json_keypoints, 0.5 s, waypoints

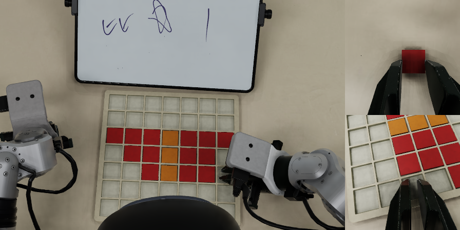R 253 -102 14, 22 68 -70, 95 -30 1, 8. L 337 185 15, 54 12 -83, 17 -98 -2, 24. Camera -4 7 864, 39 -3 -92, -4 -100 2
{"right": {"points": [226.6, -183.8, 98.2, 239.9, -97.9, 14.2, 267.0, -106.4, 14.6]}, "left": {"points": [272.0, 171.2, 115.2, 340.5, 163.3, 14.6, 332.8, 206.8, 15.6]}}

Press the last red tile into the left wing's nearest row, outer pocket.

{"right": {"points": [226.0, -183.3, 96.6, 237.3, -98.1, 11.7, 264.1, -106.5, 11.5]}, "left": {"points": [263.5, 171.0, 139.3, 323.4, 143.7, 37.6, 328.2, 176.4, 37.0]}}
